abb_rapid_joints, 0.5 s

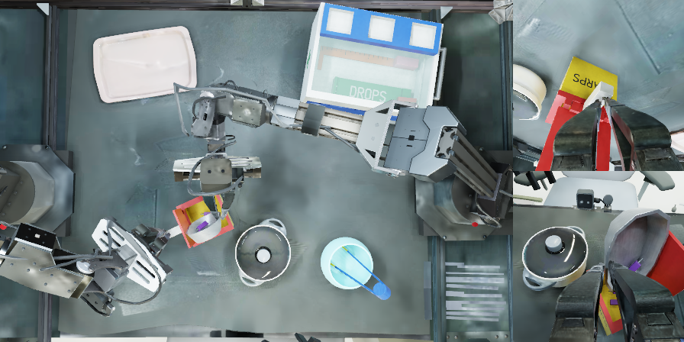R joints -18 44 -29 61 98 -116, -40 48 146, -90 -2 -43, -5 100 5, 3. L joints -27 -10 40 21 48 86, -84 159 109, 14 -31 -94, 60 78 -17, 0. Camera 1 -1 861, 6 -3 -100, 0 -100 3
T_ROB_R: MoveAbsJ [-17.5,44.4,-28.9,60.8,98.0,-115.6], vmax, fine, tool0;
T_ROB_R: g_MoveTo 2.7;
T_ROB_L: MoveAbsJ [-27.0,-9.5,40.2,21.4,48.1,86.1], vmax, fine, tool0;
T_ROB_L: g_MoveTo 0.0;

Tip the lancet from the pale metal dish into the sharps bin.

T_ROB_R: MoveAbsJ [-20.0,54.5,-37.2,72.8,107.2,-109.0], vmax, fine, tool0;
T_ROB_R: g_MoveTo 0.0;
